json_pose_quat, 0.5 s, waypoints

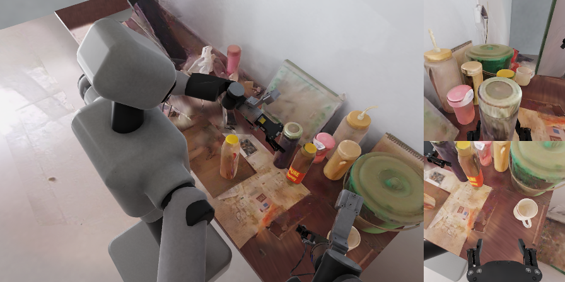R 255 -427 222, 50 24 -83, 36 -93 -4, 70. L 472 -139 133, 24 -90 -37, -97 -26 1, 65. Camera -93 -424 937, 36 46 -81, 79 -61 0
{"right": {"position": [0.255, -0.427, 0.222], "rotation": [0.074, -0.941, -0.171, -0.281], "gripper": 0.070}, "left": {"position": [0.472, -0.139, 0.133], "rotation": [0.342, 0.659, -0.502, 0.444], "gripper": 0.065}}

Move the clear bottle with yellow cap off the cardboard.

{"left": {"position": [0.471, -0.138, 0.133], "rotation": [0.343, 0.660, -0.501, 0.443], "gripper": 0.070}}
